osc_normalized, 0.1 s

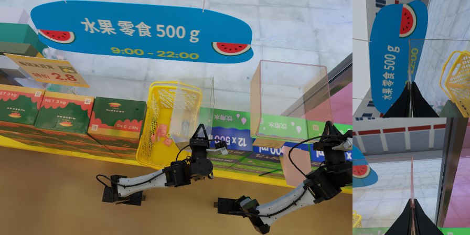R 298 -495 654, 100 0 -3, 0 -100 -6, 3. L 274 -60 575, 100 -4 -5, -6 -20 -98, 3. Camera 0 4 1408, 35 4 -94, 9 -100 -1

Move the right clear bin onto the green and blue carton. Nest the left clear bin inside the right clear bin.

[0.002, -0.002, -0.003, 0.000, 0.000, 0.000, 1.00, 0.011, -0.021, -0.026, -0.146, 0.005, 0.004, 1.00]
